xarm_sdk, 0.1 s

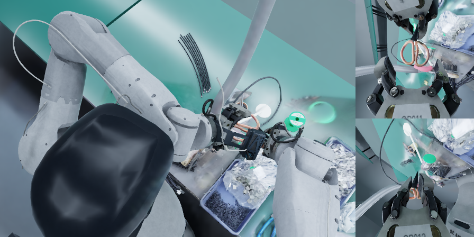R 429 -131 272, 40 44 -80, -82 -22 -53, 15. L 377 -64 311, 71 -28 -65, -71 -24 -66, 104. Camera 17 -169 1094, 31 28 -91, 67 -74 0
right.set_servo_cartesian([428.9, -131.2, 271.9, -146.8, 16.0, -64.8])
right.set_gripper_position(101)
left.set_servo_cartesian([376.8, -64.4, 311.3, -134.3, -21.7, -92.1])
left.set_gripper_position(701)

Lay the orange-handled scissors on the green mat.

right.set_servo_cartesian([428.8, -131.0, 271.9, -146.9, 16.0, -64.8])
right.set_gripper_position(64)
left.set_servo_cartesian([381.2, -66.1, 307.5, -134.2, -21.8, -92.1])
left.set_gripper_position(706)
